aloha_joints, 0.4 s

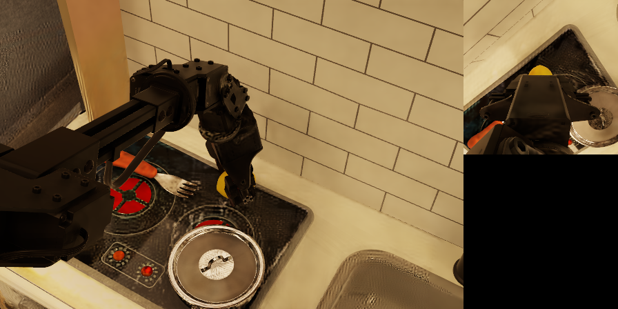R joints 4 31 -5 -8 55 47, 411 11 45, 15 -12 -98, -63 -77 -1, 30. Camera 39 -193 591, 56 32 -76, 49 -87 0
[0.078, 0.542, -0.087, -0.132, 0.959, 0.821, 0.58]

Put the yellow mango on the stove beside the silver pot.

[0.116, 0.553, -0.063, -0.162, 0.934, 0.912, 0.00]
